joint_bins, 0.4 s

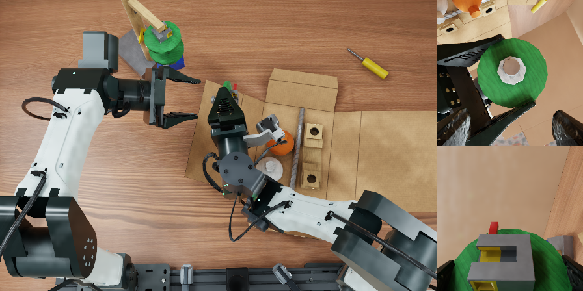R joints 56 97 39 56 49 84, 342 17 205, 99 11 -2, -1 -12 -99, 78. L joints -3 96 76 -53 68 -79, 335 80 239, 10 -92 -39, 87 -11 47, 55. Camera 20 2 890, 32 4 -95, -1 -100 -5

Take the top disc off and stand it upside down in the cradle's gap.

127 127 128 127 127 128 98 128 128 128 128 128 128 148
